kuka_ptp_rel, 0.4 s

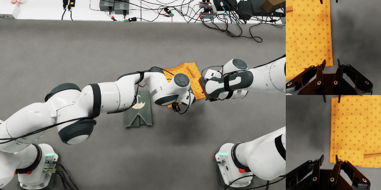R joints 32 5 -16 -159 19 163 -108, 362 -422 38, -2 7 -100, 96 30 0, 49. L joints -65 61 -4 -62 4 127 5, 301 -208 31, 2 -8 -100, -96 -27 0, 50. Camera -49 4 1023, 39 -3 -92, -1 -100 3

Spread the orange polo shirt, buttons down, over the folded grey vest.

R: PTP_REL {A1 -1.20, A2 2.23, A3 1.85, A4 0.52, A5 3.72, A6 1.52, A7 -3.17}
L: PTP_REL {A1 -0.10, A2 1.31, A3 0.04, A4 0.83, A5 0.01, A6 0.48, A7 -0.03}
L: GRIP(49.4)
